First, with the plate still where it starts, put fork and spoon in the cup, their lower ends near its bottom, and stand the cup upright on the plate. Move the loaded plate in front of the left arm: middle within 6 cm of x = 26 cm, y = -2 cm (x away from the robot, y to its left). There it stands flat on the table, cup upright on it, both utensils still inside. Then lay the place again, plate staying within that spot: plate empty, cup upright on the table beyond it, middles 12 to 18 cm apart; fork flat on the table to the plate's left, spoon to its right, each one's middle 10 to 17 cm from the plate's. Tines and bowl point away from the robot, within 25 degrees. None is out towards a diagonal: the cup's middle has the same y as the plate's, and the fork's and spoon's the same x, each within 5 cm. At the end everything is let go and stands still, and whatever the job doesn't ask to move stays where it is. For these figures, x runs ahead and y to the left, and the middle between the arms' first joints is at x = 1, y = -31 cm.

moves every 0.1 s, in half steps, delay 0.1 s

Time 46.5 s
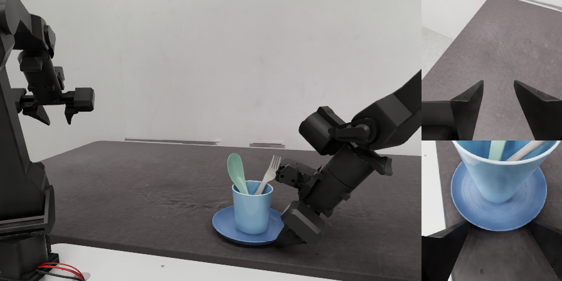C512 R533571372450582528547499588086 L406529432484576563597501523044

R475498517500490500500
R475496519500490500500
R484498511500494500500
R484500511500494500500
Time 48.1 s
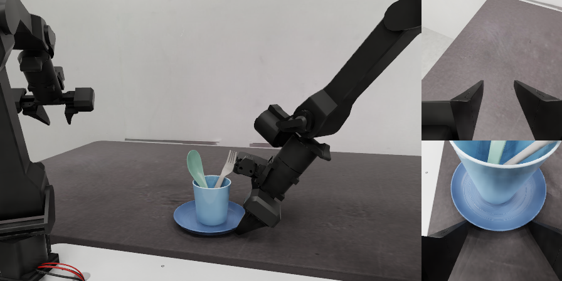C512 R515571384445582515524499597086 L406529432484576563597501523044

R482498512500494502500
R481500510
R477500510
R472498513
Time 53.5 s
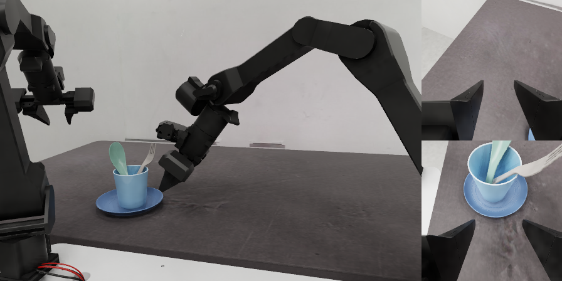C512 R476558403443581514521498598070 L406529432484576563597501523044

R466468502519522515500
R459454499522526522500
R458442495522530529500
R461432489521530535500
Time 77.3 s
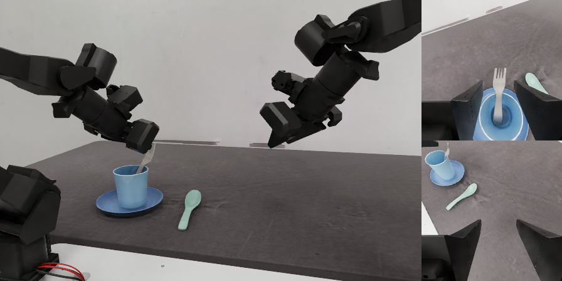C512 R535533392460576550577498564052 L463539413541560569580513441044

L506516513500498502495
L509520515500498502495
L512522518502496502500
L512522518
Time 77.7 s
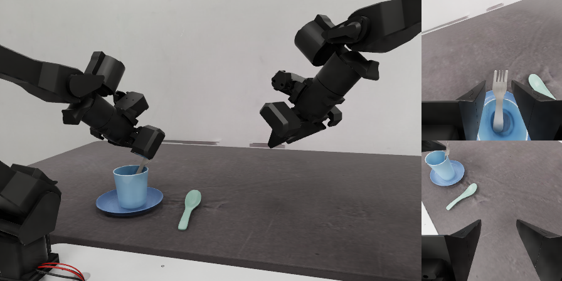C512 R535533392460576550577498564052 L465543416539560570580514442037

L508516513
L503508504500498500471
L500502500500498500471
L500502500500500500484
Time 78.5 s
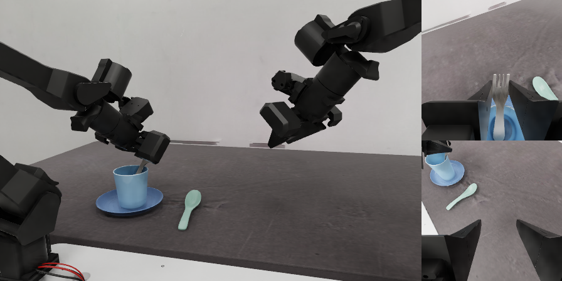C512 R535533392460576550577498564052 L466545418538560571581515444019

L500474498
L500468498504500497490
L500468498503500495490
L500470498
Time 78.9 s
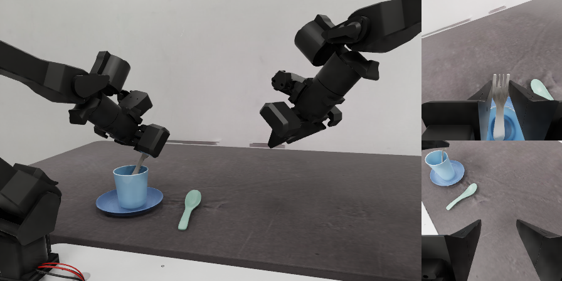C512 R535533392460576550577498564052 L466541417538558572581515444019

L500470498504500497490
L500474498
L502476502
L505472503496500503490
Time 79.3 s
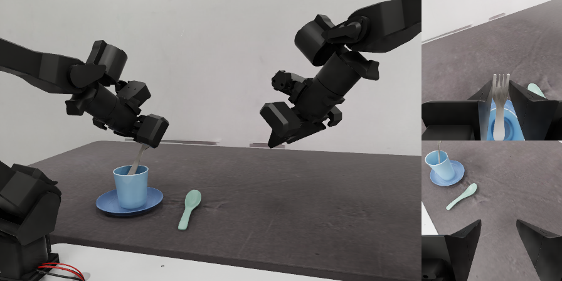C512 R535533392460576550577498564052 L466535417540556573582515444019

L507470505494500503490
L507470503495500505490
L507474503497500505490
L507474505497500505490
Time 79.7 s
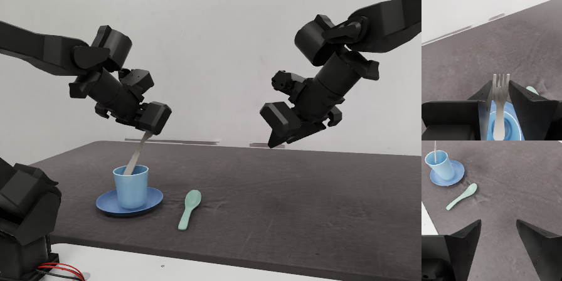C512 R535533392460576550577498564052 L468529418538559571581515443019

L507472505495500505490
L504482501
L496492501
L492500499498500502490
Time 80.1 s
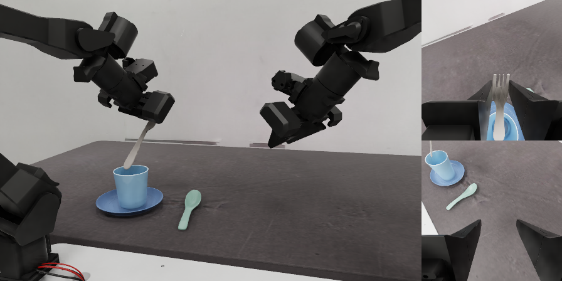C512 R535533392460576550577498564052 L468525418537561570581516443019

L490498500496500503490
L489498498496500503490
L489498498
L489498498499500504490
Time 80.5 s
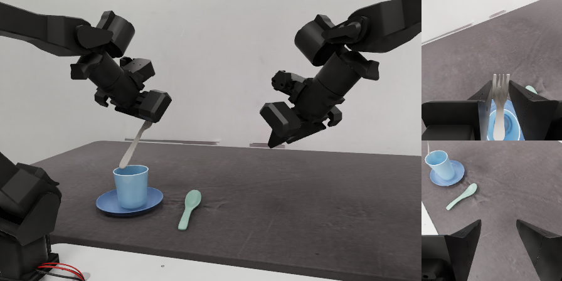C512 R535533392460576550577498564052 L466525418536563569581516443019

L491496498497500505490
L491498498
L492500499
L492500499498500502490
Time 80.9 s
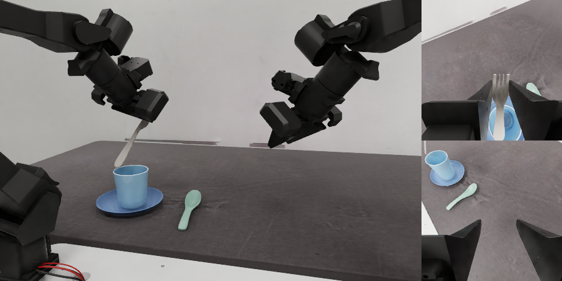C512 R535533392460576550577498564052 L465525418534565568581516443019

L491500498497500505490
L491498498
L494498499
hold
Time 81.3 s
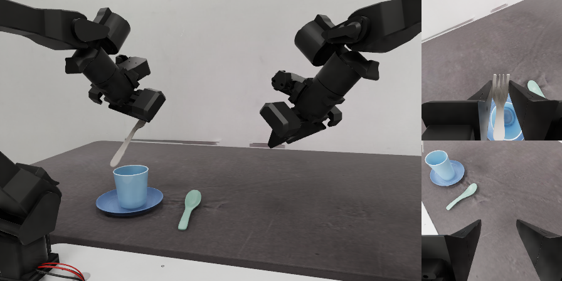C512 R535533392460576550577498564052 L463525418533566567581517443019

hold
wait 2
L495506505496498503490
L481520518487494506490
L459542532476486511490
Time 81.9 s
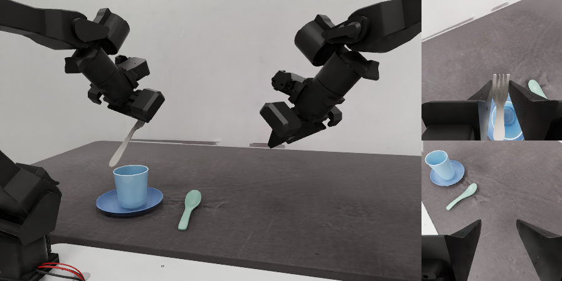C512 R535533392460576550577498564052 L462526418532568566581517444019

L437564542466480512490
L419578544459476512490
L405588538452472507490
L395594528448470504490
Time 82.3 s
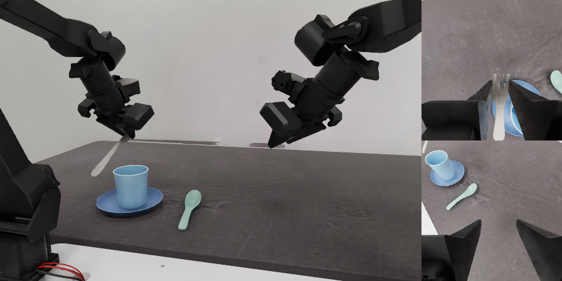C512 R535533392460576550577498564052 L448539426517585550588510453019

L395592515449472499490
L401584502454472494490
L415572493462476491490
L435556490470482491490
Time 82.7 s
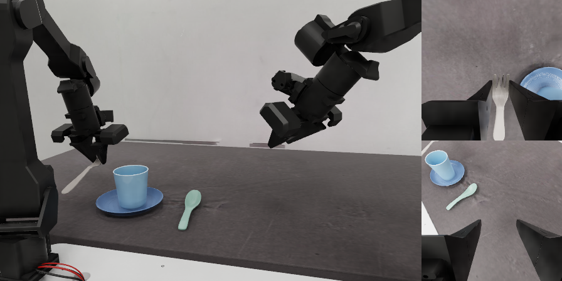C512 R535533392460576550577498564052 L428556428512597522595495470019

L462534493481490495490
L485512497491496498490
hold
hold
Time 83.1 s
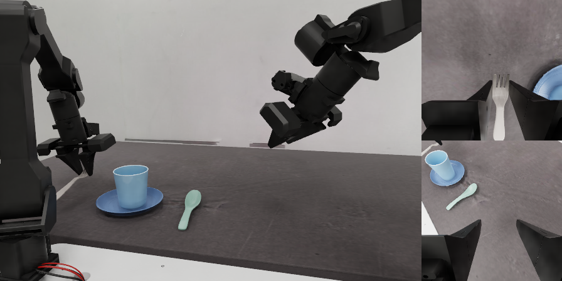C512 R535533392460576550577498564052 L421562427514598512597489478019

hold
hold
L500512500496500501490
L502524502492500501490
L502530502488500502490
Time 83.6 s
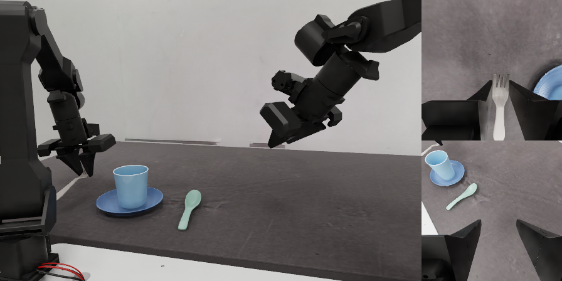C512 R535533392460576550577498564052 L422563427514598510597488478019

L500526502489500504490
L500524502491500504490
L500524500490500502490
L500520500492500501490
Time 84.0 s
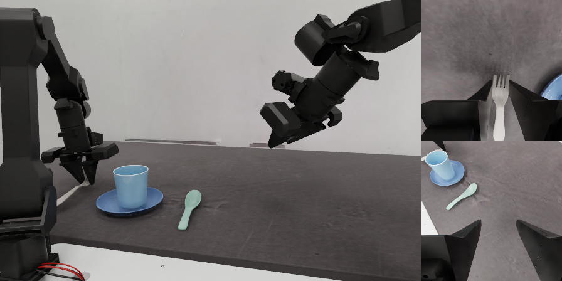C512 R535533392460576550577498564052 L422569427512599503597489478019

L500518500492502501490
L500510500496500501519
L500502500498500500519
L500498500500500500515
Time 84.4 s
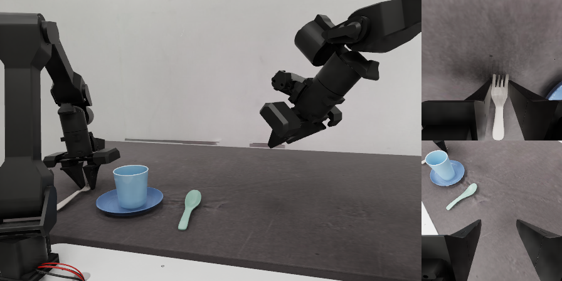C512 R535533392460576550577498564052 L422572427512599498597488478031

hold
hold
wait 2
L500490498
L498478500
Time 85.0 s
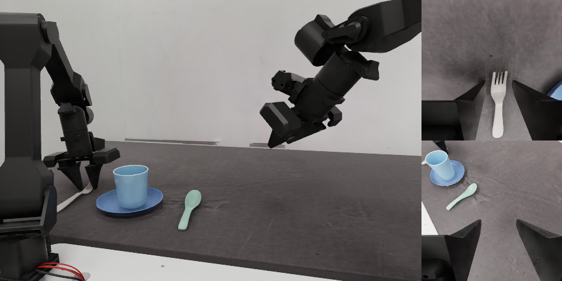C512 R535533392460576550577498564052 L422571428512599499597488478038

L498470500
L498468500
L498470500
L498482500
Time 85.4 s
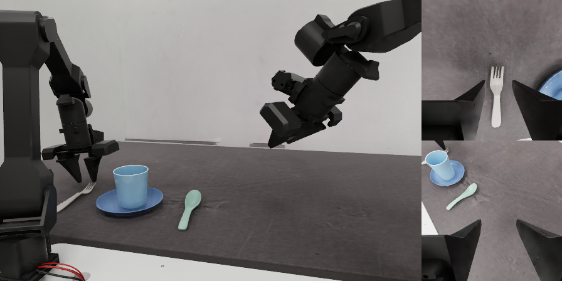C512 R535533392460576550577498564052 L422566427512599498597488478038

L500494500
hold
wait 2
L504494499502500500500
L517480491508502501500
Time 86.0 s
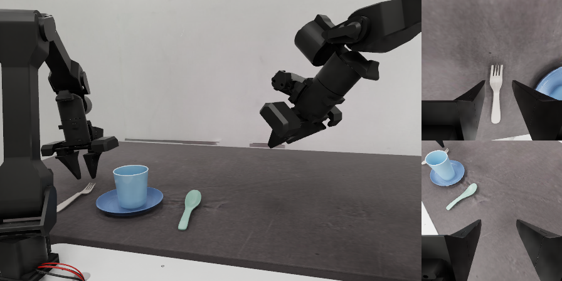C512 R535533392460576550577498564052 L422564427512599499597488478038

L535464481514506499500
L551452470520510496500
L558446461526512495500
L562446452529514495500
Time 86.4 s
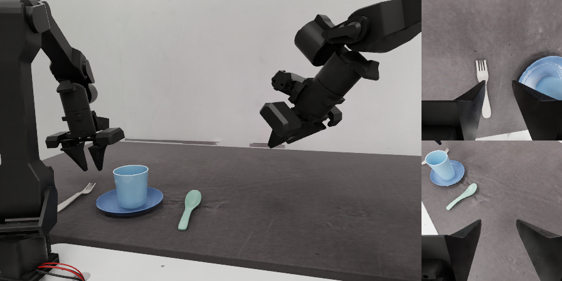C512 R535533392460576550577498564052 L429556423513599509595490472038

L561452446529514493500
L558460440527514491500
L551470444526514489500
L540480450523514492500
